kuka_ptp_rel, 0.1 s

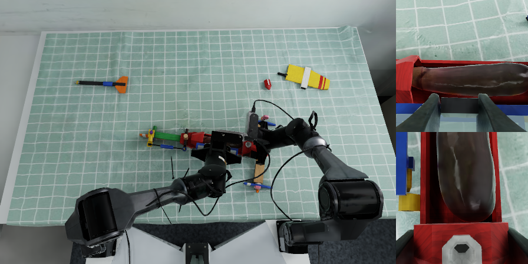R joints 2 95 -46 42 46 -108, 279 -176 60, 9 49 -87, 99 -17 0, 58. L joints -69 106 -78 44 51 -85, 259 -67 131, 62 -12 -78, -17 -98 2, 25. Camera 6 0 928, 36 -1 -93, -2 -100 0

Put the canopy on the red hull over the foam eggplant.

R: GRIP(44.6)
L: PTP_REL {A1 -0.14, A2 0.30, A3 -0.57, A4 -0.14, A5 0.21, A6 0.02}
L: GRIP(21.8)
